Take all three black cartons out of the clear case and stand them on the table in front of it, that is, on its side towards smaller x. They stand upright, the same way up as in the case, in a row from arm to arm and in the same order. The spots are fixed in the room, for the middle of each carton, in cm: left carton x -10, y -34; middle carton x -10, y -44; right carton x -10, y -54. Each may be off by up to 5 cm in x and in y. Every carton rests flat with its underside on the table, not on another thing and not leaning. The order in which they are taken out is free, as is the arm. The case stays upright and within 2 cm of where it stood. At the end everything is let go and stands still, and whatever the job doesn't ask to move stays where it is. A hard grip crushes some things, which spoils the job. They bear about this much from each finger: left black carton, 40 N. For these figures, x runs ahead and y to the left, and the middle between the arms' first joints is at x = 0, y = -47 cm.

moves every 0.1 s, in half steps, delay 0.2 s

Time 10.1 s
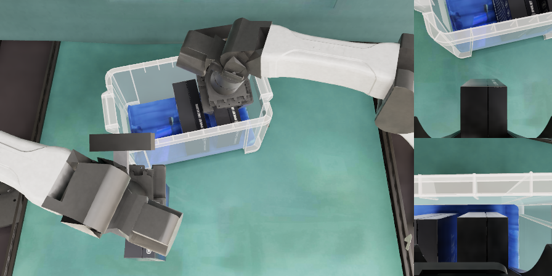C568 R508682339490595531597503522050 L473667277506593536600494500050

R498438506502500502493 L510574494
R504386508500500510490 L512560494
R510352510499500518490 L508558498
R538350506493500522490 L500550500500500506525
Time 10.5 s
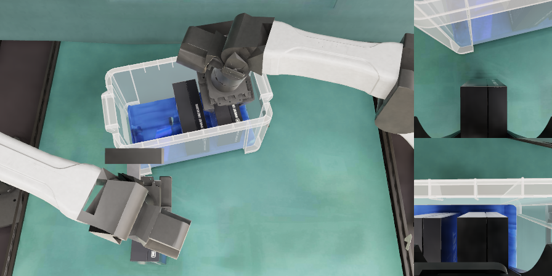C568 R508677340488594532597505523050 L473680276503594535600497500050

R562348502487500525490 L496542500502500506525
R574352497485500527490 L494534502502500508519
R570350497487498531490 L492532502502500508500
R551382472489498526490 L490504504502500510500
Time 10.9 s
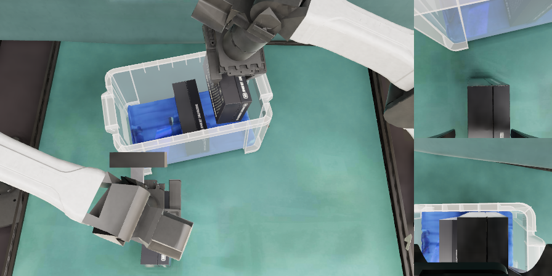C568 R511655343476592532596518521050 L475683276505594534600495500075

R532416449489498518490 L488476504502500510500
R516458409488502508490 L488426504502500510500
R509488376488506500490 L490382504502500508500
R514500341490512498490 L491364530504498492500
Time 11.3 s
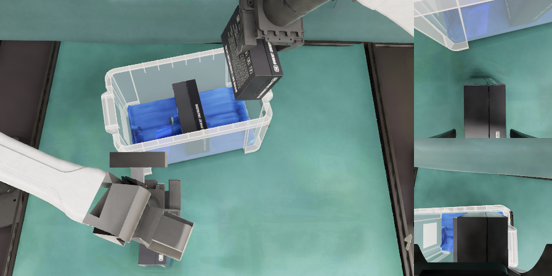C568 R520636343465588532593530519050 L475681275505594534600495500074

R515496331492520502490 L484368559505494484500
R521488335494526508490 L482414613508488494500
R524482343495532516490 L500440650508486500500
R526488349495536518490 L517472669508484508500
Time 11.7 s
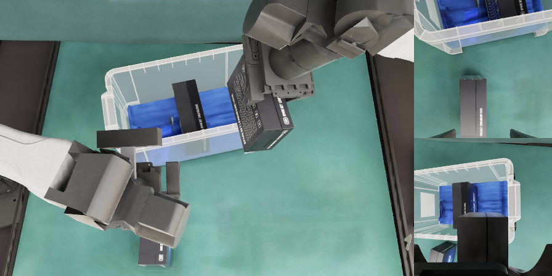C568 R522637316469591528594526520050 L477661278512594532599487502074

R526496349495538520490 L519494671508486512500
R515534367496536510490 L520502659507490514500
R505572386496536498490 L522510653507494514500
R487618436497532478490 L528520647505494514500
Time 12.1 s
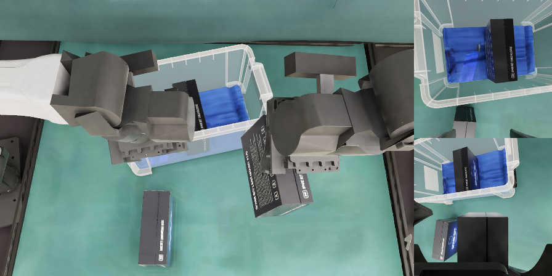C568 R528637288466589530594532513050 L481653306509594534598485516074

R469652475500528462490 L530524643502494512500
R460680500502520452490 L540552598501498516500
R464686501500514448490 L544580554497502522500
R478650497495508466490 L531594513495506524500
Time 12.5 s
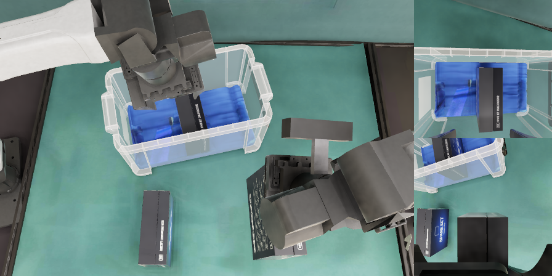C568 R527654276479592534598521504050 L486655332503593536596487525074

R488612490491506484490 L516592493495508524500
R491556486492504498490 L500556490497506518500
R489522484492502502490 L500530492498504510500
R483504487492502504490 L500520494500502508500
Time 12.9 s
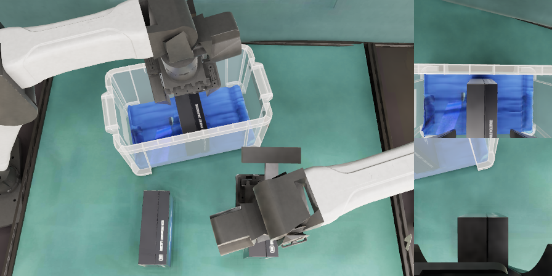C568 R525678278499593537600501500050 L491667337494594535597497524074

R487502486492502504490 L500518494500502506500
R492502488494502502490 L500518494500502506500
R496502490494502500490 L500518494500502506500
R498502492 L498518496500502506500
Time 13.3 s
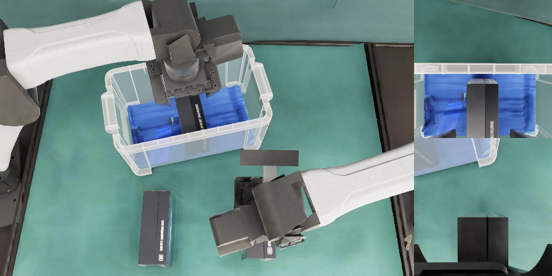C568 R524679277498593536600503500050 L491668337494594534597498524074

R498502494 L498514498
R498502496 L496508502
L496504502
R496500500 L496502502
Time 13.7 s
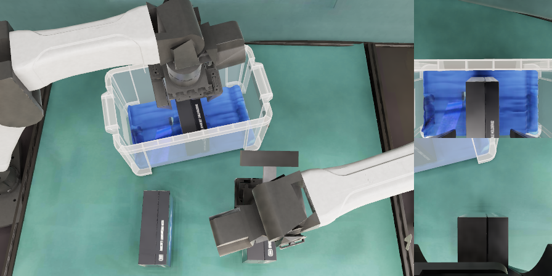C568 R524679276498594534600502500050 L491670336492594534597500523074

R496500500
hold
R500506502
R502506502
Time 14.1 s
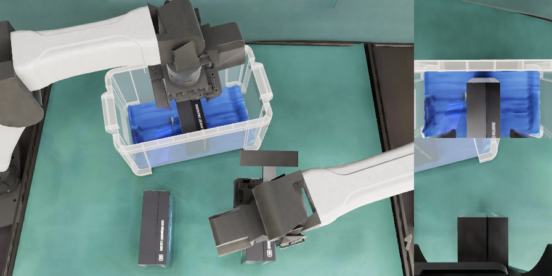C568 R523679276497594533600503500050 L491670336492594534597500523074

R502504502
hold
hold
hold
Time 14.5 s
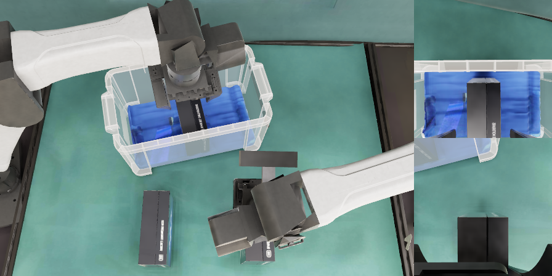C568 R523679276498594533600503499050 L491670336491593534597501523074

R500514500 L502512500
R500526496 L504526498
R502536494 L504538498
R504546494 L508536498
R502546492 L514532499502498492500
R502544492 L518526501502498490500
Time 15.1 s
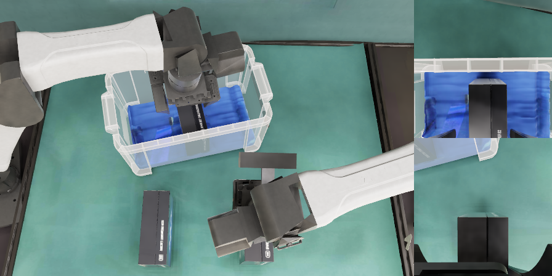C568 R523682276498594533600503499050 L489676336488593533597504523074

R500530494500500500525 L518514501502498488500
R502518494500500500525 L518506501502498490500
R502510494500498500519 L516496501502498490493
R504510494 L516490501502498490493
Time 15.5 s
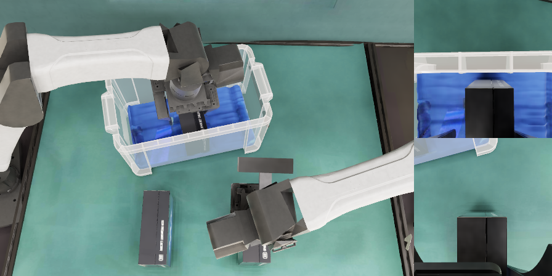C568 R523687276499594533600502498065 L489683336487593533597505523074

R506484496 L512490500502498492485
R508458496 L506490500502498494485
R512416498500498500500 L506488500502498494485
R518382497500498502500 L502488498500500496485
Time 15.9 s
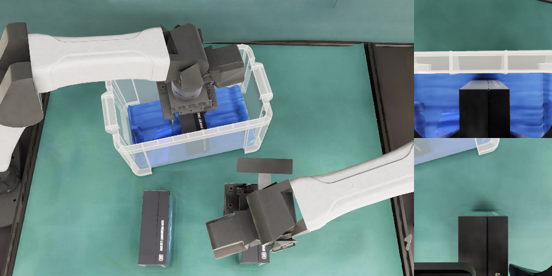C568 R523686275498594533600503498074 L491684336489593534597503523056

R560378508500498508500 L502488498500500496493
R603378516502498510500 L502488498500500496485
R635384525503500514500 L502468498500500496493
R635388529503500520500 L502448498500500496493
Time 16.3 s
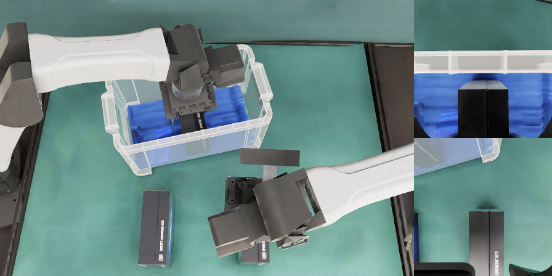C568 R524674275495595532600506498074 L491684336489593534597503523051

R605414526503500520500 L498404500502500492493
R581440523503500516500 L496366500502500488490
R543470514504502510500 L484340499505500478490
R524492509 L470328495505500470490
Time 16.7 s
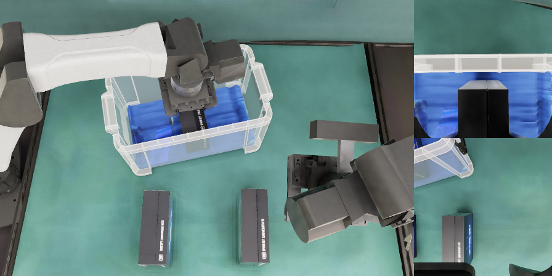C568 R544657278486594532599515499074 L491678336491593534597501523051

R512498506 L458330494507500464490
R510498506 L464334493506500460490
R508496506 L478368495505500466490
R508496506 L486400497503500472490
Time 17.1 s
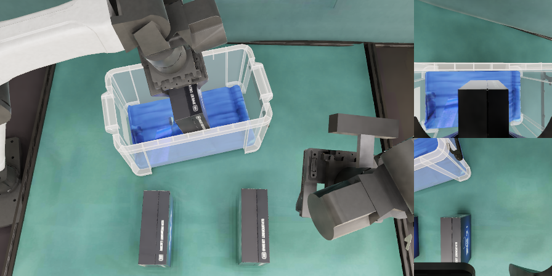C568 R547655279484593533598517498074 L489652335507592539596483523051

R508494504 L494448500499502486490
R506494504 L496480500
R506492502 L500492502
R504496502 L500492502
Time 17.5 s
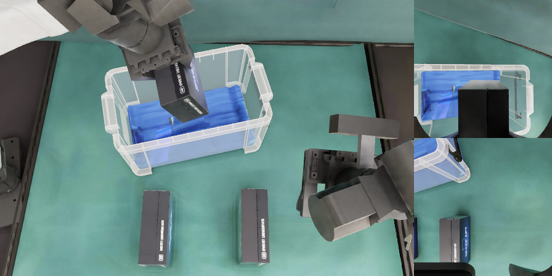C568 R548655279484593534598517498074 L487637335521588542592468521051

L500492504
L500492504
L500496504
hold
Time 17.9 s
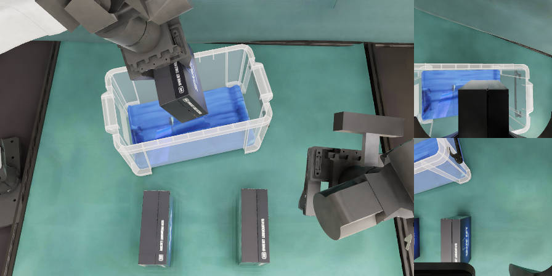C568 R548654280483593534598518498074 L486636334521589541592468521051

L502506498
L502506498
L504506500
L504506500
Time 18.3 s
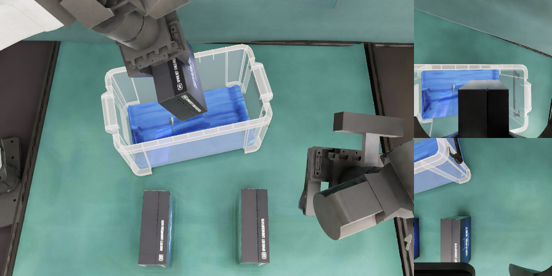C568 R548654280483593534598518498074 L486635335522589541592468521051

L502504500
hold
hold
hold
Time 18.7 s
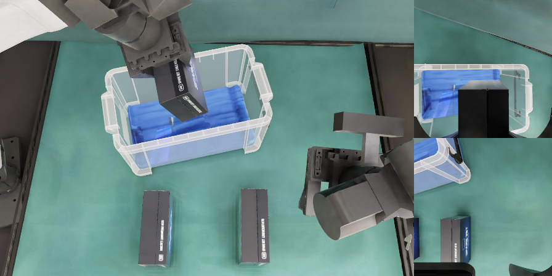C568 R548654280483593534598518498074 L486636335521589540592468521051

L503500470502502498490
L508500440502506498490
L510500392502510496490
L512496353502514492490
L508492338502514488490
L506486340501510484490
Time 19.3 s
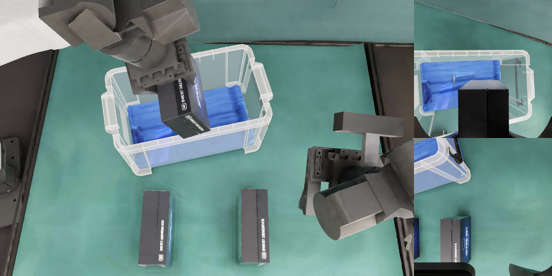C568 R548654280483593534598518498074 L489638324523589539594470515051

L506488350501506482490
L508492356503504482490
L515534377502502496490
L526576397502500510490
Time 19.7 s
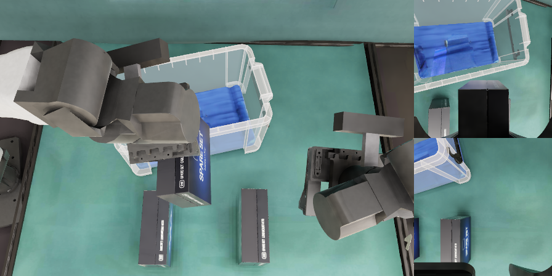C568 R548654280483593534598518498074 L491638294532589534594466502051

L536630443503496528490
L537662480506492540490
L532668501504492542490
L528664503500492542490
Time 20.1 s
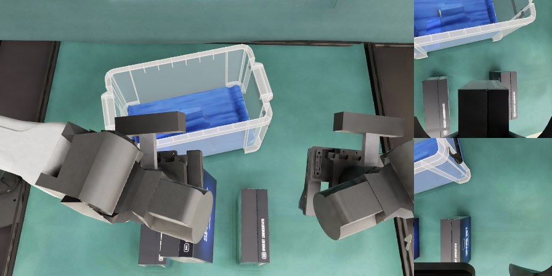C568 R548654280483593534598518498074 L494651276526590533596473496051

L524636501497494532490
L522610499497496524490
L512570498496498512490
L512544496
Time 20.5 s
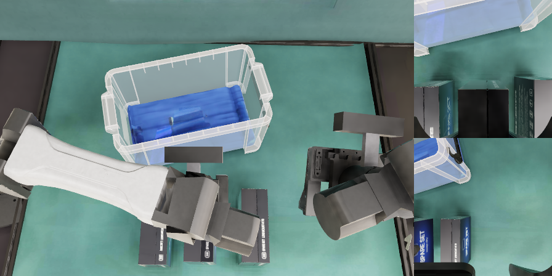C568 R548654280483593534598518498074 L497679277502593536600498499051

L508530498
L504536500
L500530502500500500524
L502516502500500498524
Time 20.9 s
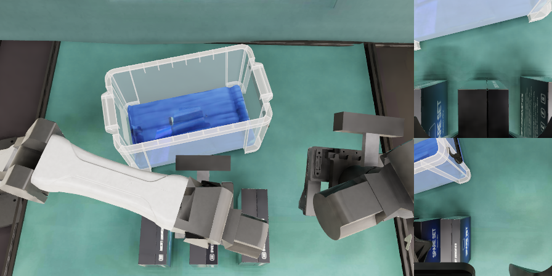C568 R548654280483593534598518498074 L499687276499594535600501500051

L500510502500500498519
L496508502
L496506504
L498502502
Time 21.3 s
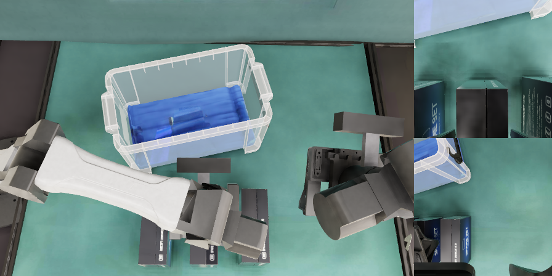C568 R548654280483593534598518498074 L499689276499594535600501500075

L498474502
L498448502
L498406502500500488500
L494376502499500478500
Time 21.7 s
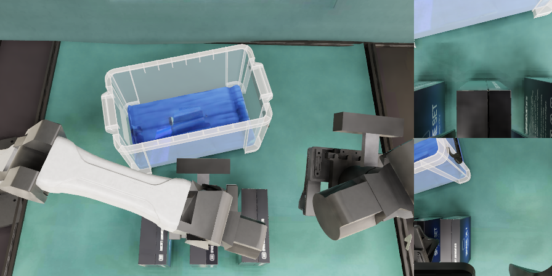C568 R548654280484593534598518498074 L499690276499594535600501500074

L470360505501500474500
L454350506501500472500
L448378510503500478500
L452414506505498484500
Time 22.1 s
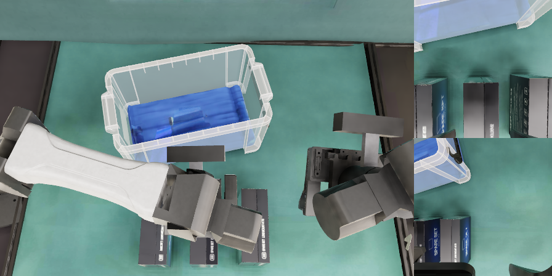C568 R548654280484593534598518498074 L499673276509594533600491500074

L468462503506498494500
L480494505506496502500
L488504504506496504500
L490504506506496504500
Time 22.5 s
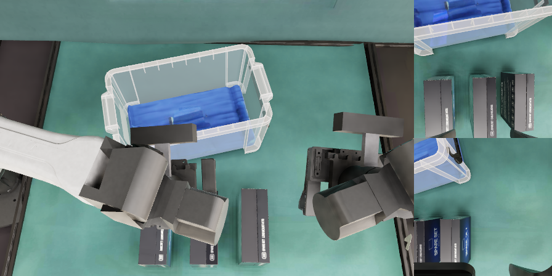C568 R548654280484593534598518498074 L493658276519593532598480499074

L490504506506498504500
L490504504504498502500
L492504504
L494504502
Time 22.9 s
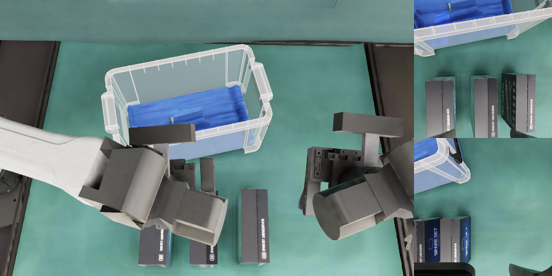C568 R548654280484593534598518498074 L493658277519592533598480500074

hold
L500494500
L500494500
L500494498
